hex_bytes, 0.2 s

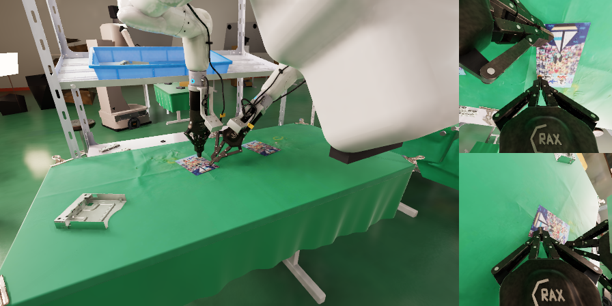R -62 366 744, -64 70 -31, -76 -51 41, 0. L -116 367 823, -4 100 7, -76 1 -65, 0. Camera 381, 0 40 92, 100 0 0

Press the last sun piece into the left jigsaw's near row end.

8007FD803800800800FFF7F97F77F1800800800FFF
